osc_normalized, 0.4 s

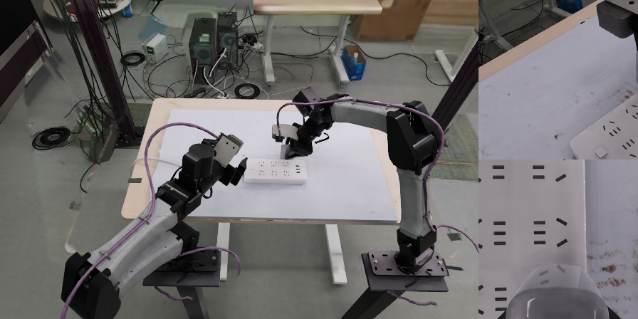R 346 -2 108, 6 44 -90, 100 -3 5, 29. L 230 179 237, 85 -44 -27, -51 -82 -25, 85. Camera -373 148 914, 65 1 -76, 2 -100 0

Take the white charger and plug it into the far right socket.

[0.001, -0.003, 0.001, 0.000, 0.000, 0.000, 1.00, -0.006, -0.005, -0.002, -0.002, 0.005, -0.011, -0.90]
